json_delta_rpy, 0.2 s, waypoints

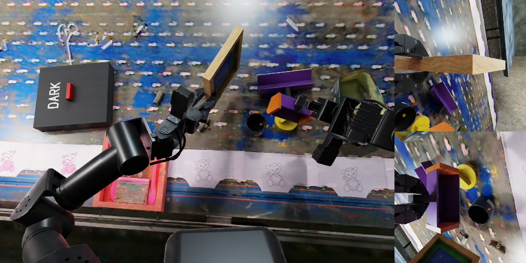R 500 -242 184, 55 30 -78, 13 89 44, 14. L 521 42 193, 75 -43 -50, -49 -87 0, 24. Camera 153 -3 1015, 28 9 -95, 4 -100 -8

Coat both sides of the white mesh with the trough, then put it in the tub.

{"right": {"position": {"x": 15.3, "y": -35.2, "z": 2.5}, "rotation": {"roll": -7.5, "pitch": 2.2, "yaw": 15.4}, "grip": 0.00}, "left": {"position": {"x": -0.1, "y": -0.2, "z": 0.0}, "rotation": {"roll": 0.0, "pitch": 0.0, "yaw": -0.1}, "grip": 0.00}}
